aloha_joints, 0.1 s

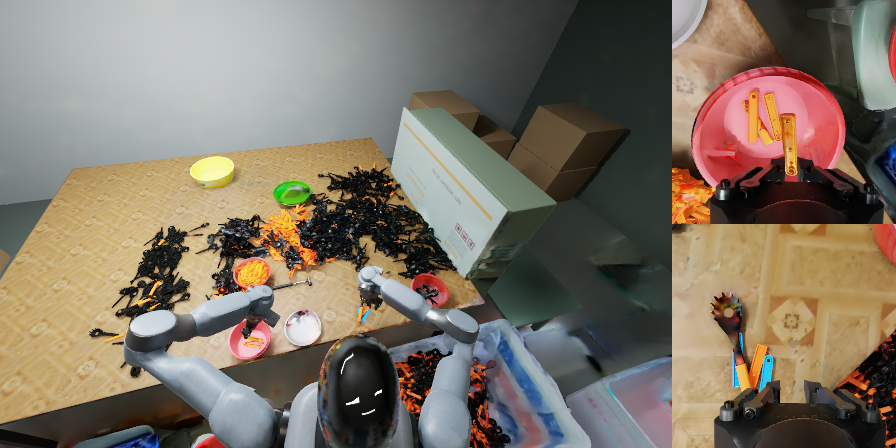R joints 12 65 -54 77 152 -15 87, 548 -127 92, 10 -17 -98, -39 -91 11, 24. L joints -49 -26 105 -107 7 26 76, 358 414 116, -8 34 -94, -94 29 19, 13. Camera -109 45 1310, 70 2 -71, 7 -100 3
[-0.852, -0.452, 1.826, -1.875, 0.120, 0.462, 1.327, 0.13, 0.201, 1.128, -0.948, 1.349, 2.645, -0.256, 1.525, 0.23]

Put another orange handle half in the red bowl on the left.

[-0.795, -0.483, 1.866, -1.836, 0.094, 0.484, 1.233, 0.00, 0.245, 1.193, -1.031, 1.351, 2.672, -0.268, 1.525, 0.24]
